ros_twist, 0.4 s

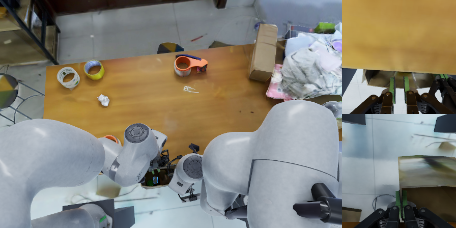R 145 -36 -42, 4 6 -100, -12 99 6, 4. L 168 73 22, -20 -6 -98, 16 -99 3, 17. Camera 69 22 956, 33 -5 -94, -14 -99 0

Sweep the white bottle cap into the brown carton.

right_twist: {linear: {x: 0.000, y: 0.000, z: 0.000}, angular: {x: 0.00, y: 0.00, z: 0.00}}
right_gripper: {position: 0.000}
left_twist: {linear: {x: 0.002, y: -0.001, z: 0.001}, angular: {x: 0.01, y: -0.01, z: 0.00}}
left_gripper: {position: 0.017}
